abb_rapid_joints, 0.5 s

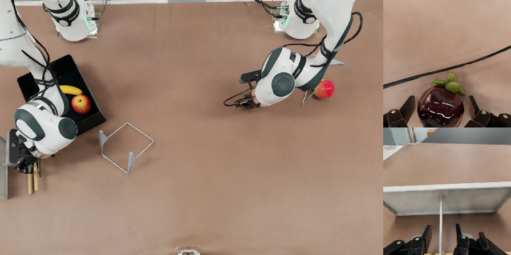R joints 14 40 -10 -105 -68 127 137, 649 -643 56, 18 -80 -58, -98 -22 0, 40. L joints -12 24 -17 -132 -7 142 142, 384 264 19, -29 -8 -95, -26 96 0, 80. Camera 869 35 1044, -34 -1 -94, 0 100 -1
T_ROB_R: MoveAbsJ [14.0,40.4,-10.3,-105.2,-67.7,127.4,136.8], vmax, fine, tool0;
T_ROB_R: g_MoveTo 40.1;
T_ROB_L: MoveAbsJ [-12.0,23.7,-17.2,-131.8,-7.2,142.1,142.4], vmax, fine, tool0;
T_ROB_L: g_MoveTo 80.3;

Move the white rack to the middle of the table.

T_ROB_R: MoveAbsJ [14.0,40.6,-10.2,-104.8,-67.2,127.0,136.7], vmax, fine, tool0;
T_ROB_R: g_MoveTo 0.2;
T_ROB_L: g_MoveTo 80.2;
